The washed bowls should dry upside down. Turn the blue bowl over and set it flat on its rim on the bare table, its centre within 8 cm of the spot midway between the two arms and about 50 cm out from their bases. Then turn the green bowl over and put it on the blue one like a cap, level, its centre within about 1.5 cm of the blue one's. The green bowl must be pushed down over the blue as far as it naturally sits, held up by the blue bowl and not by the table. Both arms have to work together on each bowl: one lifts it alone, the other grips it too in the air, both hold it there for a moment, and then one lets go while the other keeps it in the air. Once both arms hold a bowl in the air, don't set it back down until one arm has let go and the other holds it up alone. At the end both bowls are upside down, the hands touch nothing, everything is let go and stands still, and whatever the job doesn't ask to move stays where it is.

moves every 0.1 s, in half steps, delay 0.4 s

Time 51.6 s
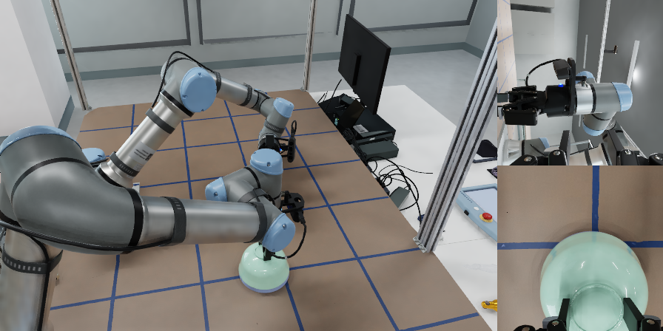C537 R513708430501600499521499402053 L517669483496472404502404528038

R500508500 L501504506
R500508500 L499504504
R500506500 L499504504
R500506500 L499504504
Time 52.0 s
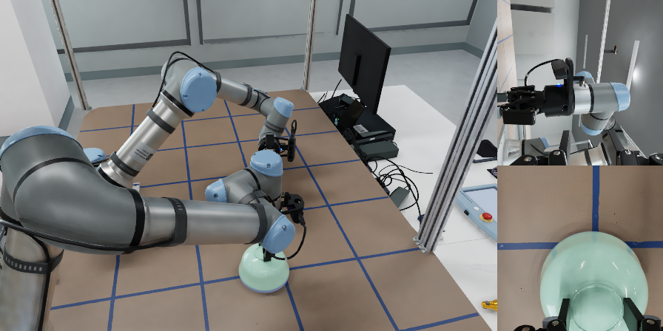C537 R513709430501600499521499402053 L518669484496472404502404528038

R500506500 L500504502
R500506500 L500504502
R498506500
R498506500
R498506500
R498504500
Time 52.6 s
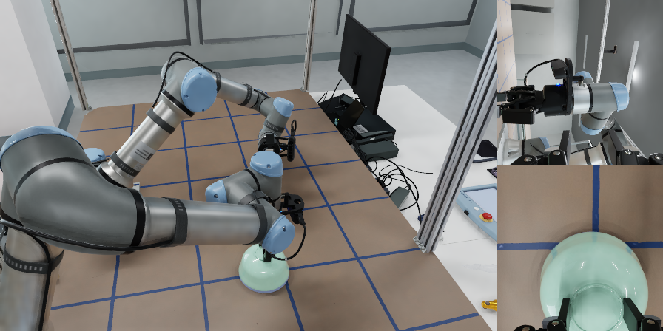C537 R513709430501600499521499402053 L518669484496472404502404528038

R498504500500500500514
R498504500500500500512
R498504500500500500512
R498504498500500502512
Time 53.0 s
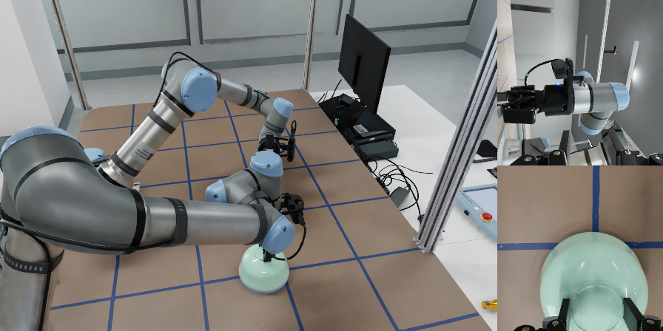C537 R513709430501600499521499402053 L518669485496472404502404528038

R498504498500500502510
hold
hold
hold
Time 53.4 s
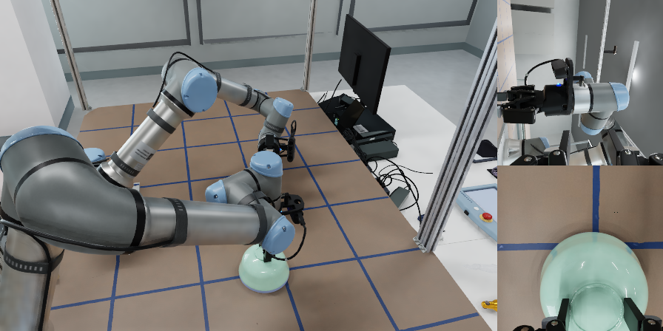C537 R513710430501600499521499402059 L517669485496472404502404528038

hold
hold
hold
hold
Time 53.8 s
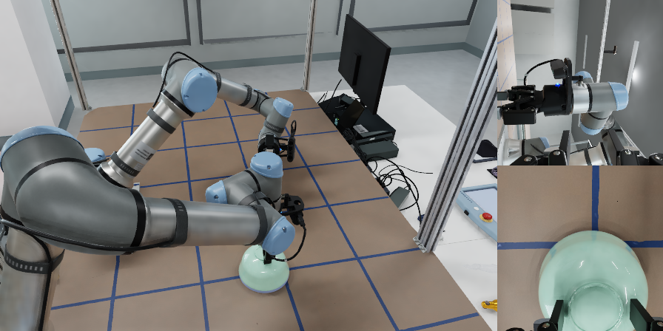C537 R513710429500600499521499402064 L517669485496472404502404528038

R500480502
R500460502
R500420500
R500384500
R500358500
R500342500
R500376500
R498412500
R498448500
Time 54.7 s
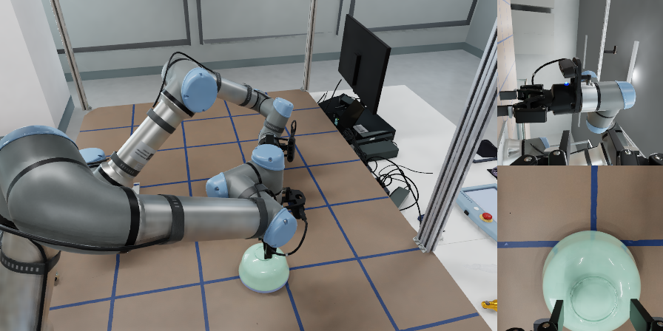C537 R513703429500600499521499402064 L518669485496472404502404528038

R498472502
R498484502
R500490502
R500494502
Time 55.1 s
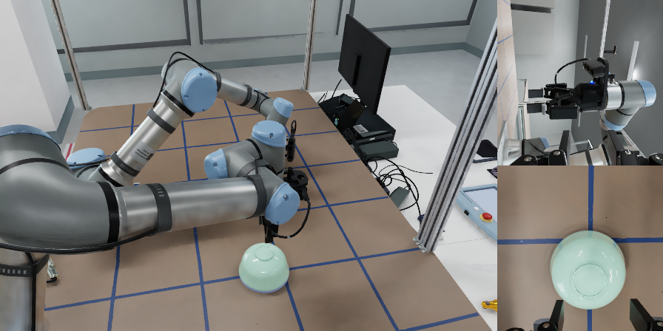C537 R513688429500600499521499402064 L517669485496472404502404528038

R500496500
hold
hold
hold
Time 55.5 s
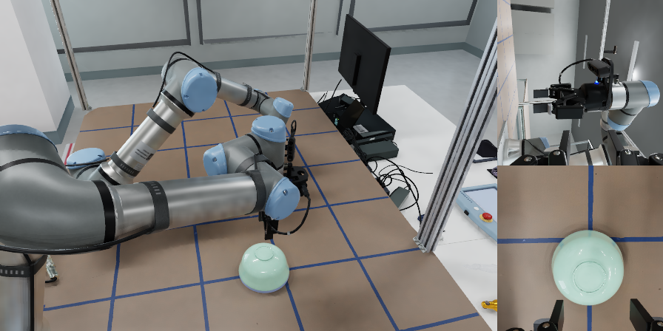C537 R513686430500600499521499402064 L517669485496472404502404528038

hold
hold
hold
hold
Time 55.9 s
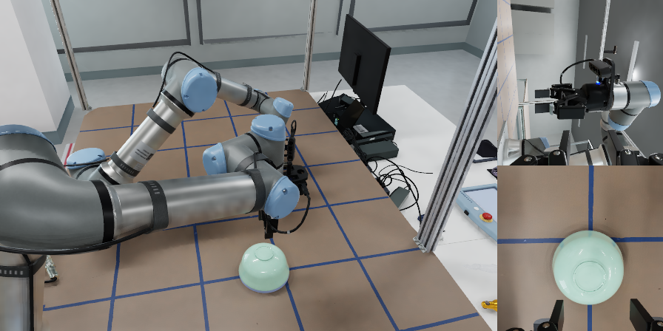C537 R513685430500600499521499402064 L518669485496472404502404528038

hold
hold
hold
hold
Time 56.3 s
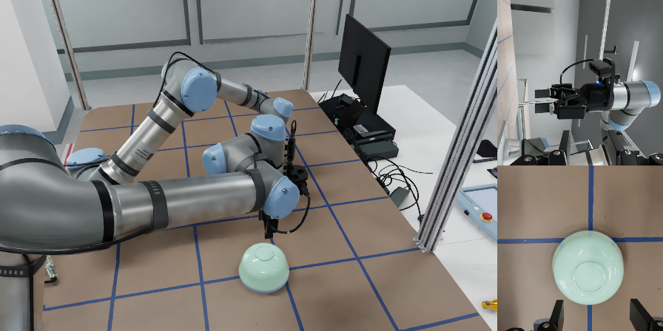C537 R513685430500600499521499402064 L518669485496472404502404528038

hold
hold
hold
hold
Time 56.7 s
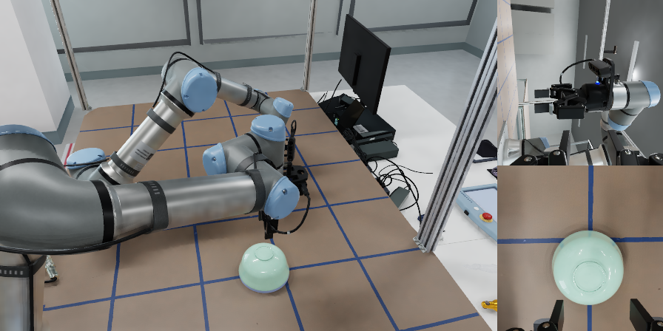C537 R513685430500600499521499402064 L518669485496472404502404528038

done
